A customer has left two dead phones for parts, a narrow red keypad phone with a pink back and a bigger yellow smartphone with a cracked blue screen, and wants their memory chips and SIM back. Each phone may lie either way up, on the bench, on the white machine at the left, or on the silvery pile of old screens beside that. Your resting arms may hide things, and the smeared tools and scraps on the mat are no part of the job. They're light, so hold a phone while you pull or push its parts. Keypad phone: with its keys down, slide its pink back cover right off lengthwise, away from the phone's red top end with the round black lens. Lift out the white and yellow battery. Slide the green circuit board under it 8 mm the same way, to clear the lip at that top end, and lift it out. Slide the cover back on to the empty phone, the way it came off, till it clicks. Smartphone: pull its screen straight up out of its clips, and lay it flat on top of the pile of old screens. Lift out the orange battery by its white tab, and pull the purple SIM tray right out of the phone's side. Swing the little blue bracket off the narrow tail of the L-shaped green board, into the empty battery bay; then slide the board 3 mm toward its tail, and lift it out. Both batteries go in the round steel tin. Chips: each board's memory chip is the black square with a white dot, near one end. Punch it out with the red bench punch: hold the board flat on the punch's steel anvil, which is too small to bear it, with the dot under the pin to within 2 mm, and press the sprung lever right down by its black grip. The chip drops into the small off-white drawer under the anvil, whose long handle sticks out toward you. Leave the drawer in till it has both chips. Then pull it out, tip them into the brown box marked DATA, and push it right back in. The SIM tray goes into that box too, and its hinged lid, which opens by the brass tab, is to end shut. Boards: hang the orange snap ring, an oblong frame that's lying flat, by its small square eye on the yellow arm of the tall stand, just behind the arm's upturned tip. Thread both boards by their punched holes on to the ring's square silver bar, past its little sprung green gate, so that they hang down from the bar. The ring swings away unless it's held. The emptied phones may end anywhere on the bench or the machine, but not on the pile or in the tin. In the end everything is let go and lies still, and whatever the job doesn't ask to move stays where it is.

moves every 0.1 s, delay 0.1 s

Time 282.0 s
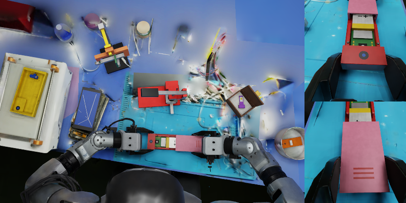C583 R530713244422562505505498600050e575653209 L500716246590544497495502400050e429670219

R512501500
R512501499
R511501499
R510501499
R510501499
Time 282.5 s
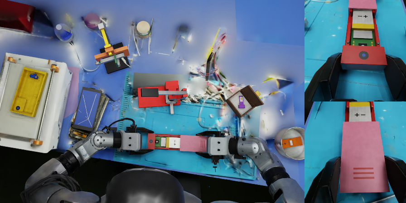C583 R533713244422562505505498600050e576653208 L500716246590544497495502400050e429670219

R510501499
R509501499
R508501499
R507500499
R507501500
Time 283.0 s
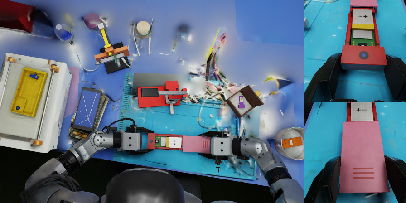C583 R535713243422562504505499600050e576653208 L500716246590544497496502400050e429670219

R507501501
R507502502
R506502502
R506502502
R507502502
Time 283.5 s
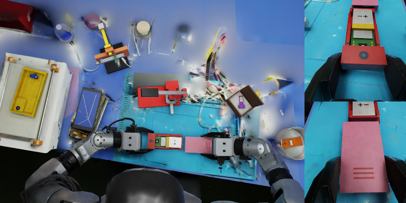C583 R537714243422563504505499600050e575653208 L500716246590544497496502400050e429670219

R506502502
R504501503
R503500503
R502500502
R502500502
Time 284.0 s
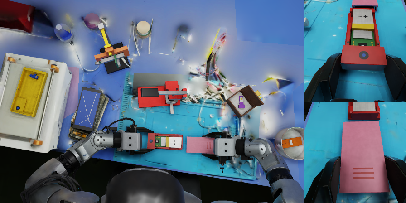C583 R538715243422563504505499600050e575654208 L500716246590544497496502400050e429670219

R502500502
R502500502
R502500502
R502500502
R502500502
R502500502
R502500502
R502500502
R502500502
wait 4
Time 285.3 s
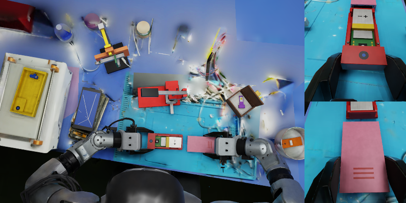C583 R539715243422563505506499600050e575654208 L500716246590544497496502400050e429670219

R500500500500500500518
R500500500500500500518
R500500500500500500514
hold
hold
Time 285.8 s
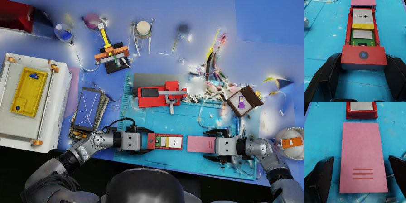C583 R539715243422563505506499600066e576653208 L500716246590544497496502400050e429670219

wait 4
R499490500500500498500
R498480500500500496500
R491481500500500494500
R483489501500500493500
R480496501500500492500
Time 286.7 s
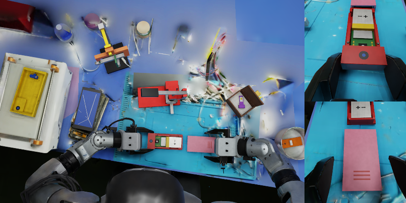C583 R537709244426567506507499600066e578647208 L500716246590544497496502400050e429670219

R483499499499500491500
R484499499499500490500
R488500499499500492500
R488500499500499492480
R488500499500499491480
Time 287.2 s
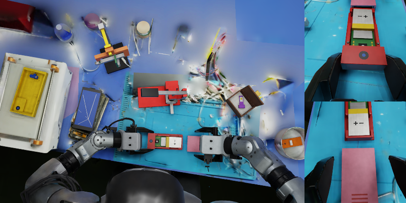C583 R531708244433574505507500600063e578644210 L500716246590544497496502400050e429670219

R486499498500499491487
R487499498500499491500
R488500498500500492500
R489500499500499492500
R492500498500499493500
